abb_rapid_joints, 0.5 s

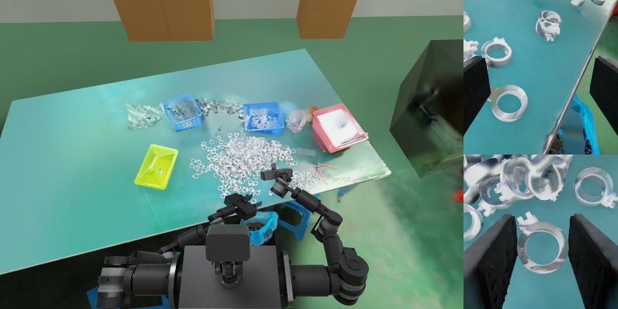R joints 153 -83 16 60 36 -61 -131, 620 -223 41, 56 10 -82, 15 -99 -2, 28. L joints -99 -110 154 -79 15 44 -32, 438 -120 55, 50 -68 -53, -69 -68 23, 62. Camera -115 -24 1338, 55 2 -83, 1 -100 -2
T_ROB_R: MoveAbsJ [152.7,-82.7,16.0,59.9,36.0,-60.7,-131.0], vmax, fine, tool0;
T_ROB_R: g_MoveTo 28.3;
T_ROB_L: MoveAbsJ [-98.7,-109.8,153.7,-78.6,14.7,43.8,-31.9], vmax, fine, tool0;
T_ROB_L: g_MoveTo 61.7;

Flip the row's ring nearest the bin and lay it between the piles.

T_ROB_R: MoveAbsJ [152.7,-82.8,16.2,60.0,36.2,-60.7,-131.0], vmax, fine, tool0;
T_ROB_R: g_MoveTo 22.6;
T_ROB_L: MoveAbsJ [-101.6,-110.4,158.8,-74.2,23.7,49.2,-34.6], vmax, fine, tool0;
